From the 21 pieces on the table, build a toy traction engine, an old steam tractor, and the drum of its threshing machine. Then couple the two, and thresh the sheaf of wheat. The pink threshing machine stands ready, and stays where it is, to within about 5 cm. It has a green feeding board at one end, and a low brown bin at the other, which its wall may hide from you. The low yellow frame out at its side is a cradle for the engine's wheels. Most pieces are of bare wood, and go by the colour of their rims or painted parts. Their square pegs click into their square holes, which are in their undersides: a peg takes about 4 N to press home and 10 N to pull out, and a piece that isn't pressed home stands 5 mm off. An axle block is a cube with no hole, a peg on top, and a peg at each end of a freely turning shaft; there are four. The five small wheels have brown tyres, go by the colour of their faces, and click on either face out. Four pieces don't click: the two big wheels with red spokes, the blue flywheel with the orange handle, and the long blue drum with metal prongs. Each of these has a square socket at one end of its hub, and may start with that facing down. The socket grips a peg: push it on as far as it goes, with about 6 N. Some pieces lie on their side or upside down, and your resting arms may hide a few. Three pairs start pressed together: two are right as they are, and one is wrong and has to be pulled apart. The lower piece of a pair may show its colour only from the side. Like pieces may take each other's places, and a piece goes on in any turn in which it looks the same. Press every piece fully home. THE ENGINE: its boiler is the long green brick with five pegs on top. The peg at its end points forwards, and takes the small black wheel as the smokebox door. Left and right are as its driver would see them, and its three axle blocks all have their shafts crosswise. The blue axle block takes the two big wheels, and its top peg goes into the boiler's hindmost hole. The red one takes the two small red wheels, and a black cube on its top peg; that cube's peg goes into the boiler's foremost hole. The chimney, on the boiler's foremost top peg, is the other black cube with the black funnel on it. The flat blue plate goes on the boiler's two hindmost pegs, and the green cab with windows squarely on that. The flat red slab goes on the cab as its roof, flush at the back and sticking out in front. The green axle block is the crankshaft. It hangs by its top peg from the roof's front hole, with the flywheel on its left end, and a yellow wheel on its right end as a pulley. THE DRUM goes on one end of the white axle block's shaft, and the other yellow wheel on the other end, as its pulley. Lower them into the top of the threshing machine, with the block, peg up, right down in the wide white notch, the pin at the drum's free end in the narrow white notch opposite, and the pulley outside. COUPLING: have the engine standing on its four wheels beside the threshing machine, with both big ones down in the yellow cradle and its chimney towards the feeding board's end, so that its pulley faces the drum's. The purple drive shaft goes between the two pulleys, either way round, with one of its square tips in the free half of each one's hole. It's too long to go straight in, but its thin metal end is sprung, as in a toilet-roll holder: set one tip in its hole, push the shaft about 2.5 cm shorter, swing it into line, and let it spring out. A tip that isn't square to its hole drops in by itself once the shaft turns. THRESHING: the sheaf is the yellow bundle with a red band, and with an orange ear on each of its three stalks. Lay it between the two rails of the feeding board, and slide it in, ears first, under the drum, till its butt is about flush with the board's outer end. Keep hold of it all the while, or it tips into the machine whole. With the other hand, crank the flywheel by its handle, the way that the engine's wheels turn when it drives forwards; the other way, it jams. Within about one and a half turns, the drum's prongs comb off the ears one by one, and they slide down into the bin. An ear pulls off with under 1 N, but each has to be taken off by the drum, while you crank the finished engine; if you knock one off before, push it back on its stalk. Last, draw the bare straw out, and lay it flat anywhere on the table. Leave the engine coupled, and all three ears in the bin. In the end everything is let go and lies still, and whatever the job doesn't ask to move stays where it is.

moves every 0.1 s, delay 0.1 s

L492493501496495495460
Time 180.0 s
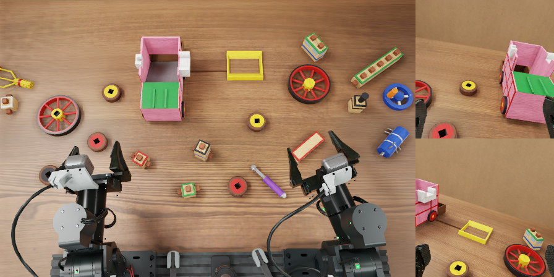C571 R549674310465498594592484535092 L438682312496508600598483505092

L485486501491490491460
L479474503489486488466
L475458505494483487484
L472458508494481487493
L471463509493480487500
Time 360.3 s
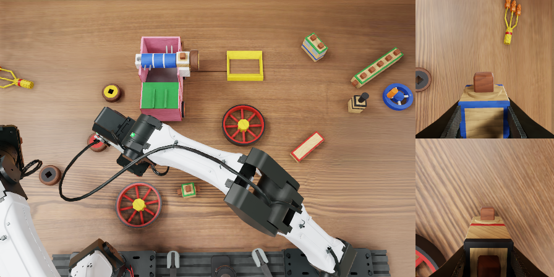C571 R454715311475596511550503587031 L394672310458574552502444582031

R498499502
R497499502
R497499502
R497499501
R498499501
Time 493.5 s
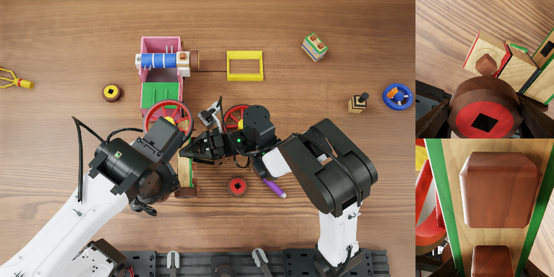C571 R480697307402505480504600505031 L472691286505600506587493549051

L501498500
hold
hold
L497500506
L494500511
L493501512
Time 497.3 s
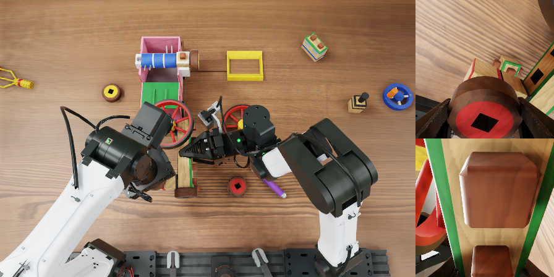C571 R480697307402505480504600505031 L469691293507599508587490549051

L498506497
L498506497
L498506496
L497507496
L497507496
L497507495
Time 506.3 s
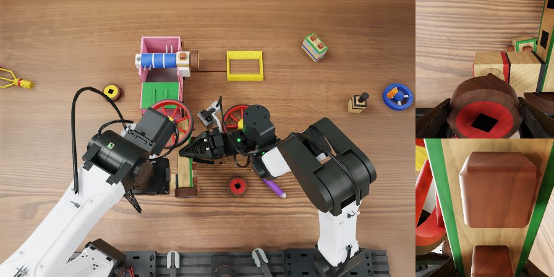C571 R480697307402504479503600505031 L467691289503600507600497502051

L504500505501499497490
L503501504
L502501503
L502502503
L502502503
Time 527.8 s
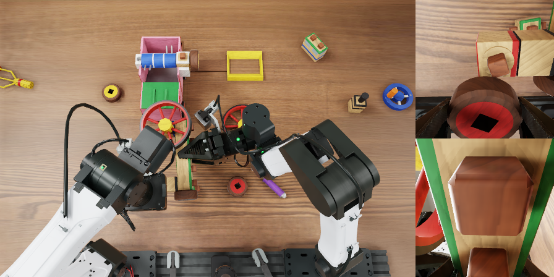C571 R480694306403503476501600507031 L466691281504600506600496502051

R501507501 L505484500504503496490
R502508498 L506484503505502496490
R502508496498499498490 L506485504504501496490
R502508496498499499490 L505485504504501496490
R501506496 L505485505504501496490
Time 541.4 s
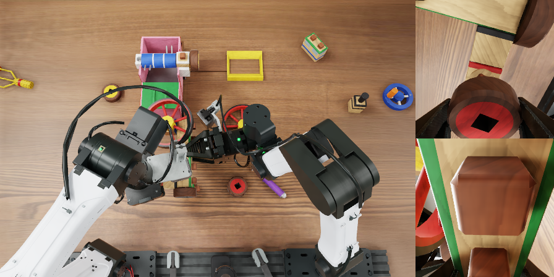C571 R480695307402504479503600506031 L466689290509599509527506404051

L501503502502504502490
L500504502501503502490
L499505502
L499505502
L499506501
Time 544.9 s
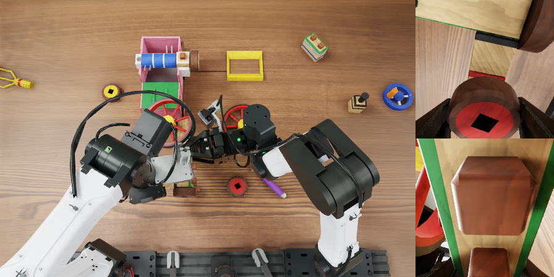C571 R480696307402504480503600506031 L466693291507599511522509403051

L501503499
L500503498
L499502498
L498502498
L498501499
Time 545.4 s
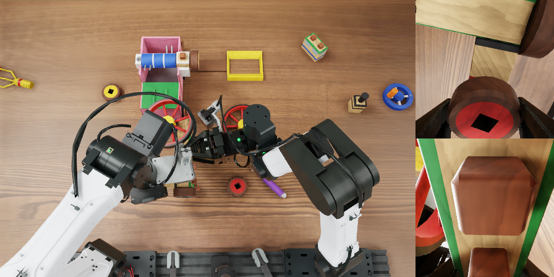C571 R480696307402504480503600505031 L467694291508599511522509403051

L498501499
L498500499
L498500499
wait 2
R499493500501498502490 L499506498498499501490
R498487499501497503490 L499512497498500501490
R497483498501496503490 L497515495494498502490
R497480497501495503490 L495516492491496503490
R498480498500495503490 L496515493495500503490
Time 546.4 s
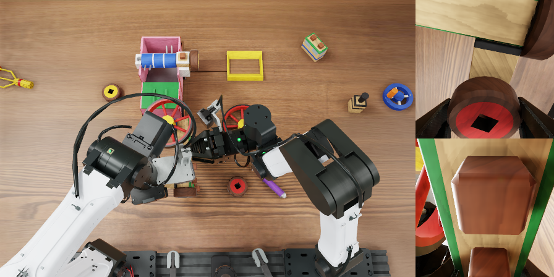C571 R480695307402503480502600508031 L467695291509599511523508403051

R498480498500495503490 L497513493499505502490
R498480498500495503490 L496513492497505501490
R498480498500495503490 L495513493493504501490
R498480498500495503490 L496513493493500504490
R498481498500495503490 L497513493494496506490
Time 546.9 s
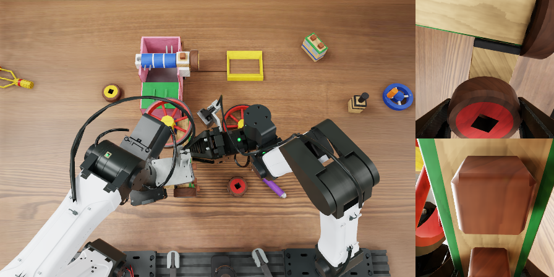C571 R480695307402503479502600508031 L467695291510599512521510403051

R498481498500496503490 L497512494495497505490
R498482499500496502490 L496514495494500503490
R498489500500498501490 L496513496495501503490
R498493500500499501490 L497512496495501503490
R498497500500500500490 L497511497496502503490
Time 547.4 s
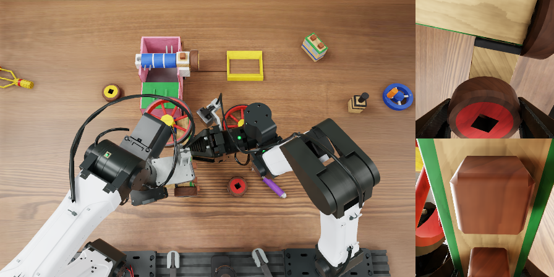C571 R480694307403503478501600507031 L468694291510599513524510403051

R499501500499501499490 L497510498497501502490
L497510498496501502490
R500504501 L498509498497502502490
R500507501499502498490 L498508499498501502490
R500509501498503498490 L498507500
R500509501499503498490 L498507500
R500509501499503498490 L499507500
R500509501499503498490 L499507500
R500509501499503498490 L499507500
R500509501499503498490 L499507500
R501509501499503498490 L499507500
R500508501499503498490 L499507500
R501508501499503498490 L499507500
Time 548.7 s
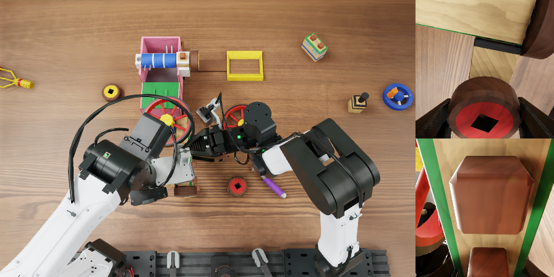C571 R480693307403502477501600506031 L467693291510599513524511403051

R501508501499503499490 L499507500
R500507501 L499506500
R501507501 L499506499
R501507500 L499506499
R501507500 L499506499
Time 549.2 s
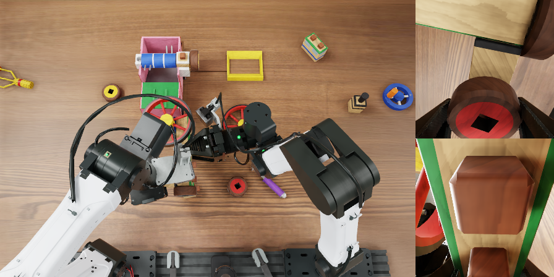C571 R480694307402503478501600507031 L467693292509599514524511403051

R501507500 L499506499
R501507500 L499506499
R501506500 L499506499
R500505501 L499506499
R500504501 L499506499
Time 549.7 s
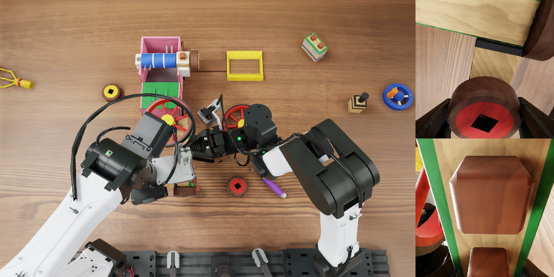C571 R480694307402503480502600506031 L467694292509599513523510403051

R500504501 L499506499
R500504501 L499506499
R500504500 L499506499
R500502501 L499505499
R500502501 L499505499
L499505499
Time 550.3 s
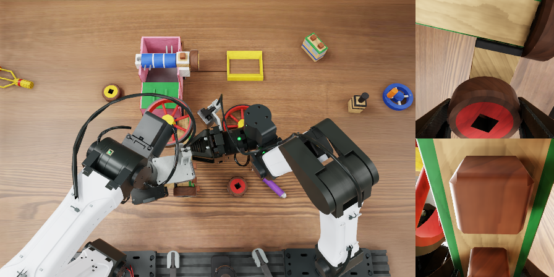C571 R480695307402503480502600505031 L467694292508599512523510403051

L499505499
L499504498
L499504498
L499503498
L499503498
L499503498
L499503498
L499503498
L499503498
L499503498
L499503498
L499503498
L499501499
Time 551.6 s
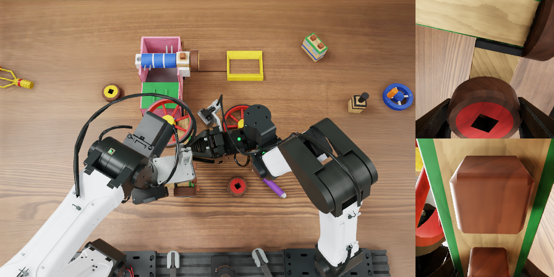C571 R480695307402503480502600505031 L467695292508599512523509403051

L500500499500500500490
L500500499500500500523
L500500499500500500523
L500500500500500500519
R502503497 L501494503
R502503497 L502494503
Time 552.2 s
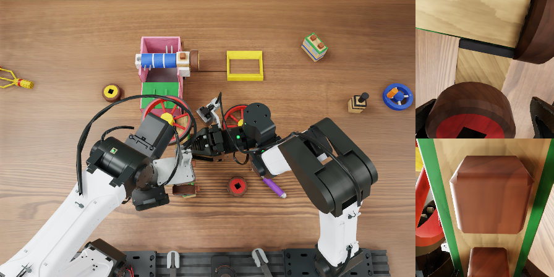C571 R479694308402503480502600505031 L467697291507599509523507403073

R502503497 L502494503
R502503497 L501486502
R502503497 L500477501
R502503497 L501468502503500498500
R502503497 L502463504505500497500
R503496511502505498490 L507458506504500497500
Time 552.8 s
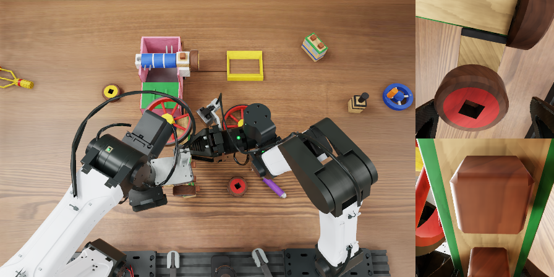C571 R480695308402503480502600505031 L466691290506599508523507403073

R504489525505511498490 L513455508504500496500
R504482535509514499490 L517456509504499496500
R506478542512517499490 L527466510502499495500
R507478544512518498490 L536473510501498493500
R508476544513518497490 L541478511501497492500
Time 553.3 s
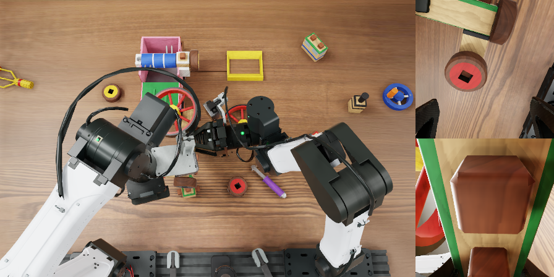C571 R482693314401508490508600506031 L471676292509599511522509403073

R509475543514517497490 L544490508499496492500
R511475541514516496490 L546500506499496492500
R512476540514516495490 L547507507498496491500
R509479532512512497490 L534504504498496493500
R510478531513512497490 L532509502498496493500
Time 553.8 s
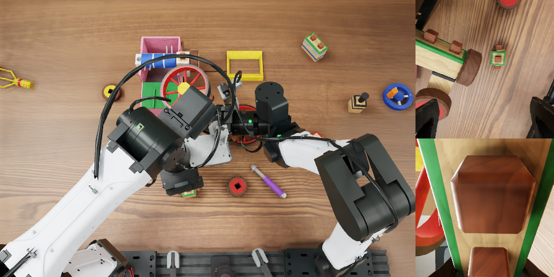C571 R487689325402517509518598513031 L487676296515598512523508403073

R513480530511512495490 L535515501499497493500
R517478532511514494490 L538524499497498494500
R512477529512511496490 L524524495494498497500
R514476528512511495490 L521529493494498498500
R517479527511511493490 L523532493495498497500
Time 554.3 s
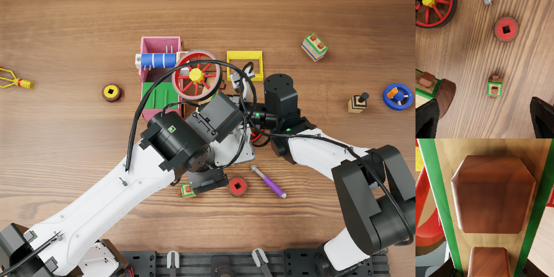C571 R492687332405523523528595517031 L499681298522597513525508404073

R521478528512512492490 L526540491495499497500
R515477526512510495490 L517532490494498499500
R516477524512510494490 L513532489494498499500
R519480522510510492490 L515535490496498498500
R524479523511511490490 L516544488495499499500
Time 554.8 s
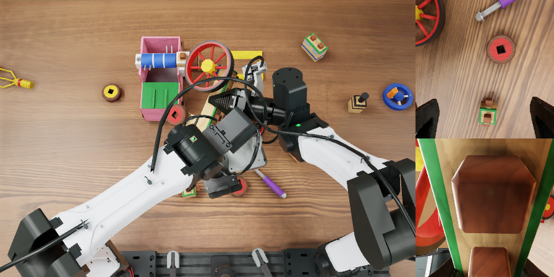C571 R499686337412532534540590519031 L507693297526596513526506404073

R519477523511509493490 L510536488494499501500
R520477521512509493490 L508536490495499501500
R522479519510509491490 L509538493496499499500
R527481518510510489490 L509546491496499500500
R520480518510508492490 L504537489495499501500
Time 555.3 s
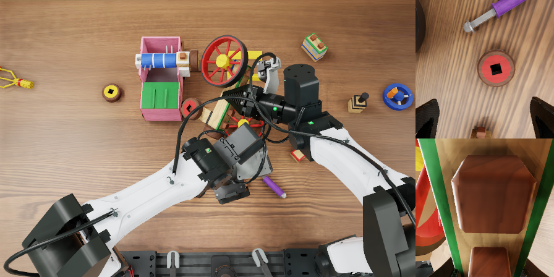C571 R507685340420541544553583519031 L512707296527595512527505404073

R526479518511509489490 L501521490495500501500
R535480516510511485490 L501508493497500500500
R544481514511512481490 L502505495
R548479514512512479490 L502505495
R533480514511509484490 L502505495
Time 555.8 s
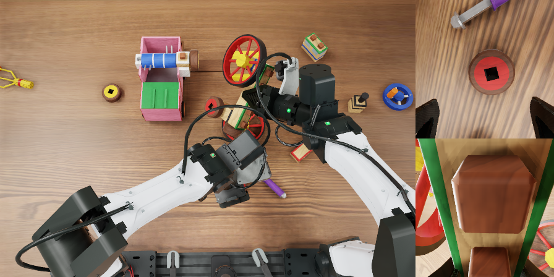C571 R520685340434553553569570515031 L512713295526596511527503404073

R533482511510508483490 L501505494
R538486507508508481490 L501504496
R533485507507507485490 L501502498
R535484507507507484490 L501501499
R538488502505507482490
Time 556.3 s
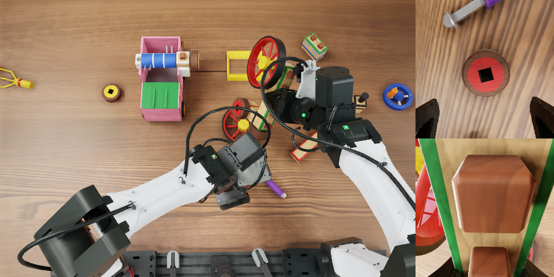C571 R533685339451563560584553512031 L513714293526596509527501404073

R533488503505506485490
R535487501505506483490
R538491496503506481490
R533491498502505483490
R535491497502505483490
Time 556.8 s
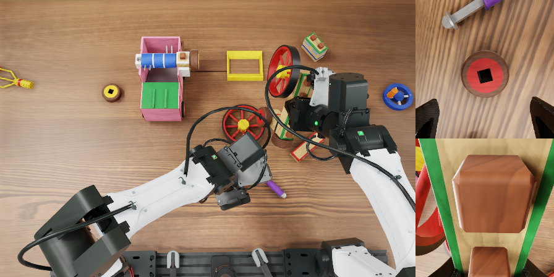C571 R545687334468572561593535508031 L513714293526596509527501404073

R534494495501505483490
R534493495501505483490
R525492499502504487490
R522495498500503489490
R520497497499503490490
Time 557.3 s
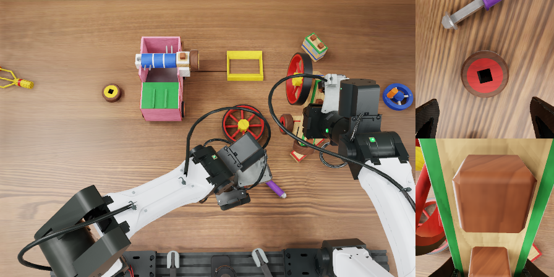C571 R555687330482578561598518506031 L513714293526596509527501404073

R520497496499504491490
R519496498500504492490
R517496498500504493490
R516498497499504493490
R515499497499504493490
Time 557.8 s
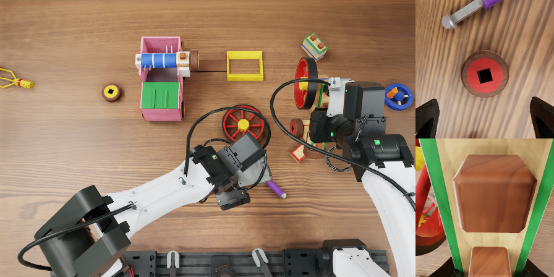C571 R560687328489580559599509506031 L513715293526596509527501404073

R515500496499504493490
R515500497499504494490
R512501497498504496490
R510502498498504497490
R508502499499503498490
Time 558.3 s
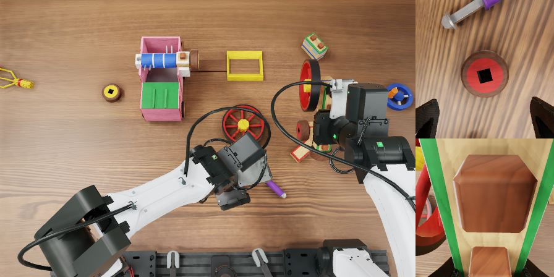C571 R562687327493580559600504505031 L513715293526596509527501404073

R508501500499503498490
R507501499499504498490
R507501499499504498490
R506501500499503499490
R504501500
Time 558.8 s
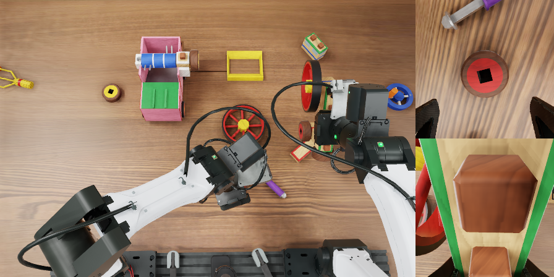C571 R563687327495581559600502505031 L513715293526596509527501404073

R502500500
hold
hold
hold
hold
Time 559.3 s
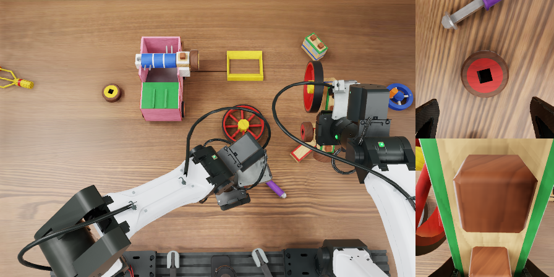C571 R564687326497581558600502503031 L513715293526596509527501404073

L502509501
L505518502500501500500
L502517500
L501517499
L504514501
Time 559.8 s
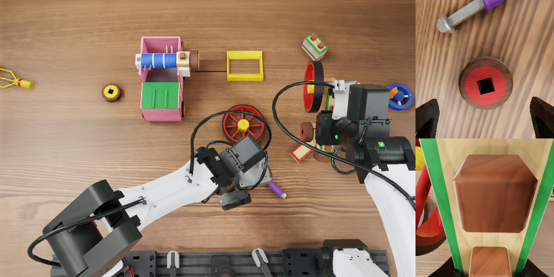C571 R564687326497581558600502503031 L514719294527596509526501404073

L504513501499501500500
L501513499
L502511499
L502510499
L501509499
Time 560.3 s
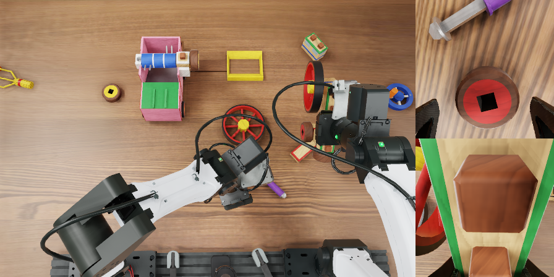C571 R564688326497581558600502503031 L516724295527596509526501403073

L501508499
L502508499
L502509499
L501507499
L501504498
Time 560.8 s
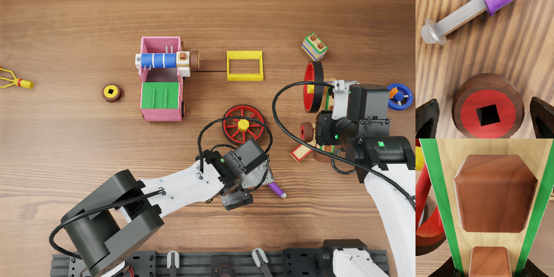C571 R564688326497581558600502503031 L516727295527596509526501403073

L501502498
L501501499
hold
L500501499500500500460
L500501499500500500460
L500500499500500500460
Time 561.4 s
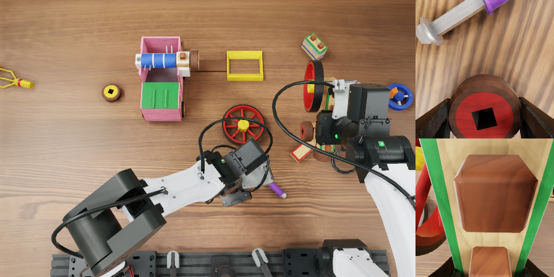C571 R564687327497581558600502503031 L516728295527596508526501403052

L500500500500500500460
L500500500500500500460
L501500500500500500460
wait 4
R493497505502494494490 L499492501
R485493510505489489490 L498484502
R481491513507485485490 L487476509
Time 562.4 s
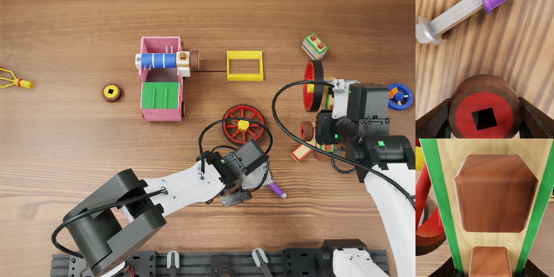C571 R563687327497581559600501505031 L516728294526596508526501403051

R481490514508484483490 L480468518501499499490
R489493510506489485490 L485469521503500497490
R490495509506490485490 L483470525505501496490
R489495510506491485490 L478472525505502496490
R487495510507490485490 L471471527504502497490
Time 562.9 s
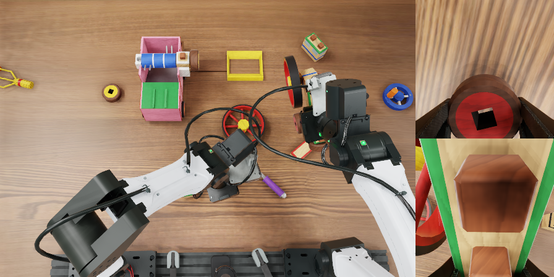C571 R556685331498576565596484522031 L506723296521598505527499404051

R486496509507490485490 L467474523504503497490
R485496509507490485490 L465477519504504498490
R485499507506490484490 L464479516504504498490
R484501506506490484490 L460483511502504499490
R484501506507491484490 L457486507502504499490
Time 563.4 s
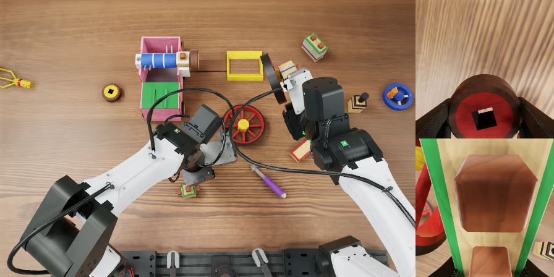C571 R548682336498570571588468534031 L492717305521598507528500404051

R484503504507491484490 L458487506502504498490
R484506502506492484490 L459486503502504498490
R484510499505492483490 L458487500502504498490
R485513498505492483490 L459488498502505498490
R485515496505493482490 L459489494502505498490
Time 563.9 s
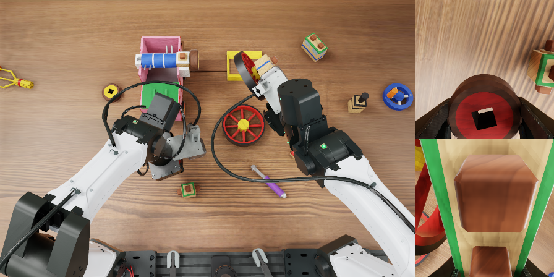C571 R538679340496561579577451541031 L474714307520598506529500404051

R484515495505493482490 L460490491502505498490
R484515494505493482490 L461490490502505498490
R484516493506494482490 L462490487503505497490
R483516491507494482490 L462491484503505497490
R484517490507494482490 L464491482503505497490
